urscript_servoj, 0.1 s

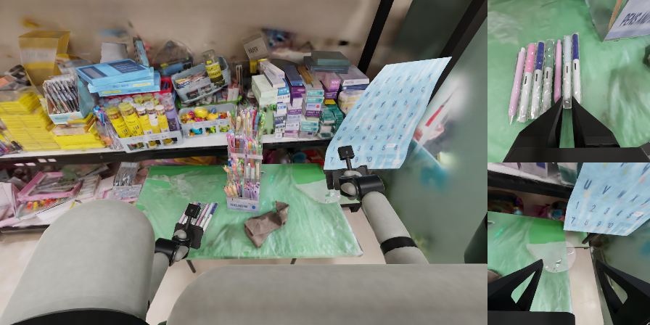R joints 6 15 1 -98 1 40 1, 590 -290 169, 74 -15 -65, 0 -98 22, 89. L joints 16 30 -7 -87 10 19 -14, 453 252 15, 62 -20 -76, -31 -95 0, 13. Torso joints 560. Base. Camera 62 61 781, 70 2 -71, 0 -100 -2
servoj([0.1028, 0.2647, 0.0123, -1.7187, 0.0101, 0.7042, 0.0135]) # right
rq_move(2) # right
servoj([0.2845, 0.5152, -0.1254, -1.5223, 0.1701, 0.3289, -0.2430]) # left
rq_move(217) # left
set_torso([0.560])
set_base([0.000, 0.000, 0.0000])

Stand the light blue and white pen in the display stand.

servoj([0.2829, 0.5165, -0.1266, -1.5200, 0.1669, 0.3253, -0.2510]) # left
rq_move(234) # left
set_base([0.000, 0.000, 0.0007])
